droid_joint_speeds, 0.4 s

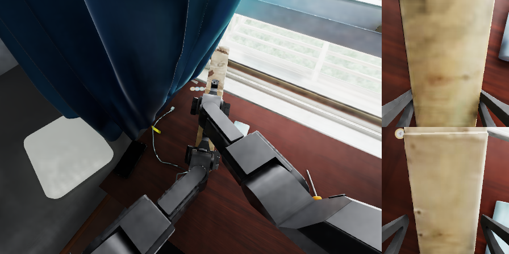R joints -28 -9 30 -54 -14 -40 52, 634 -37 94, 45 -7 -89, -19 -98 -2, 99. L joints 4 3 -41 74 8 30 -49, 461 -8 29, 45 -8 -89, -18 -98 0, 78. Torso joints 0. Base. Camera 217 24 684, 50 3 -87, 2 -100 -2

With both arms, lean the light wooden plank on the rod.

[-0.03, 0.01, 0.00, 0.09, -0.04, 0.00, -0.05, 0.40, 0.01, -0.03, -0.05, 0.01, 0.04, 0.02, 0.00, 0.40, 0.000, 0.000, 0.000, 0.000]
